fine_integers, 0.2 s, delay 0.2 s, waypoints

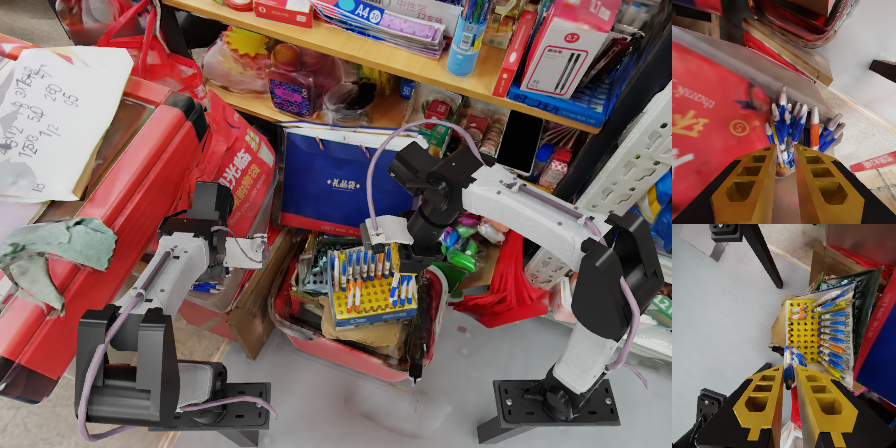R 217 -30 138, -22 34 -91, 97 17 -17, 10. L 262 322 74, 31 18 -94, -95 -4 -32, 15. Camera -158 87 959, 49 0 -87, -1 -100 0
21732,-3011,13820,-17933,-20631,-1570,1046,26171,32224,7357,-20430,19021,-1475,1502

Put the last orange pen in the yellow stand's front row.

21366,-2969,12834,-17847,-20493,-982,0,25794,32483,7153,-20302,18921,-1317,1422
